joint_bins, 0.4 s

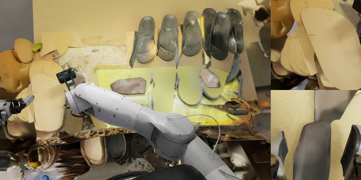R joints -28 -108 11 -41 -23 38 55, 507 189 19, 40 23 -89, 36 -93 -8, 68. L joints 91 -50 -110 -125 36 -4 -73, 457 352 248, 78 -19 -59, -25 -97 -2, 126. Camera 127 2 957, 37 -5 -93, -14 -99 0

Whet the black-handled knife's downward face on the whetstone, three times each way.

129 119 125 144 127 124 129 135 128 128 128 128 128 128 128 255
